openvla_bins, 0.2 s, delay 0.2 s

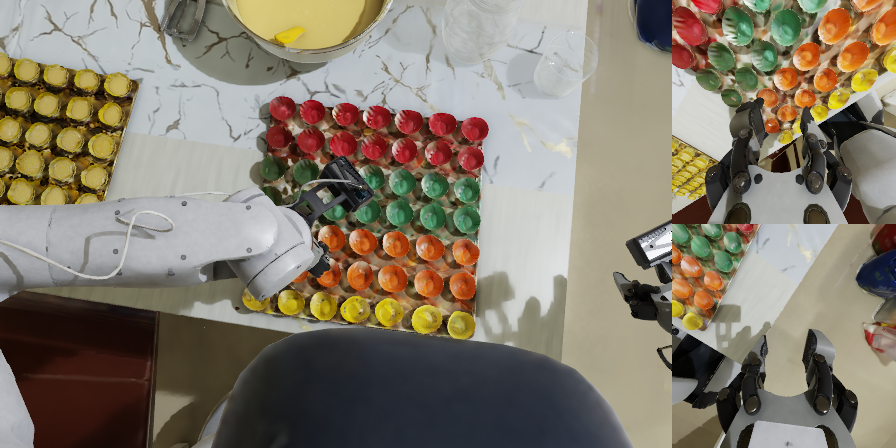R 402 61 832, -21 -39 90, 90 -44 2, 52. L -33 27 888, 19 2 98, 63 76 -14, 45. Camera 980, 0 -20 -98

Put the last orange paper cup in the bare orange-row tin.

128 128 128 128 128 128 110 99 111 124 132 134 126 108
